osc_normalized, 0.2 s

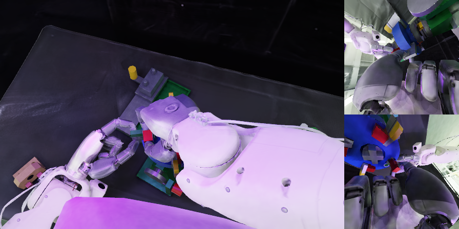R 359 95 243, -5 29 -96, -95 -31 -4, 19, tips -42 -80 197, -40 -106 198, -21 -75 99, -2 -79 92, 15 -87 82. L 368 127 192, 40 -92 3, 92 39 -4, 7, tips -40 89 191, -40 104 193, -20 75 102, 0 77 96, 19 83 84. Camera 187 3 796, 38 9 -92, 24 -97 0

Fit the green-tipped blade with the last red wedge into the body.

[0.000, 0.000, 0.000, -0.003, 0.001, 0.007, 1.00, 0.000, 0.000, 0.000, 0.000, 0.000, 0.000, 0.000, 0.000, 0.000, 0.000, 0.000, 0.000, 0.000, 0.000, 0.000, 0.006, -0.009, 0.001, 0.000, 0.000, 0.000, 1.00, 0.000, 0.000, 0.000, 0.000, 0.000, 0.000, 0.000, 0.000, 0.000, 0.000, 0.000, 0.000, 0.000, 0.000, 0.000]
